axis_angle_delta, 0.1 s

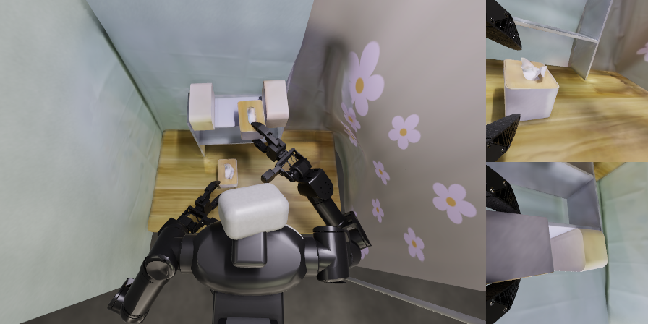R 469 -8 395, 70 71 -10, 14 0 99, 83. L 293 129 104, 75 -54 -39, -48 -3 -88, 92. Camera 30 12 1263, 32 1 -95, 2 -100 -1

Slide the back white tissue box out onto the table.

right position: -2.6 -0.2 -0.2; rotation: -0.58 0.49 -0.65 0.2; gripper: 6.0
left position: 0.0 0.0 0.0
